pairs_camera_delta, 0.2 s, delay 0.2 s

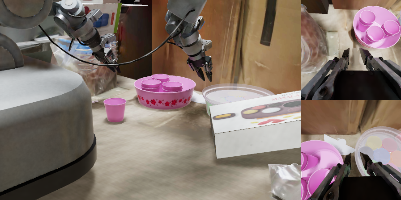R 219 -81 1258, 41 63 66, 77 14 -62, 29. L -136 -118 1297, 46 63 63, 72 16 -68, 30. Camera 451, 0 -94 -33

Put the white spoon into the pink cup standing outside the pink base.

R: grip=+1 | L: position x=-66 y=+14 z=-10 rotation rx=+3.6 ry=+8.1 rz=+3.0 grip=-1
